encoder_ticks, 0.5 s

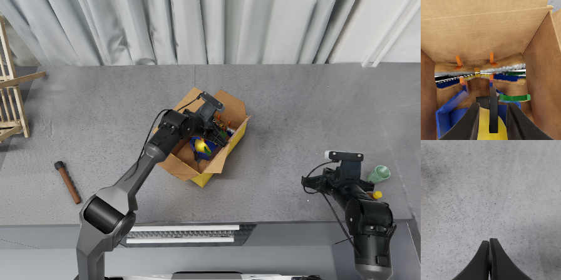R joints -8 56 -56 4 51 -4, 274 -314 177, 67 -5 -74, -8 -100 0, 0. L joints -33 119 -113 -10 53 14, 450 -25 107, 42 -41 -81, -69 -72 1, 21. Camera 6 -14 864, 47 0 -88, 0 -100 0
1954,2686,1408,2094,2632,1999,0,1678,3399,762,1932,2657,2212,21

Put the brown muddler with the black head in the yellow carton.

1954,2686,1408,2094,2632,1999,0,1709,3211,842,2032,2743,2035,48
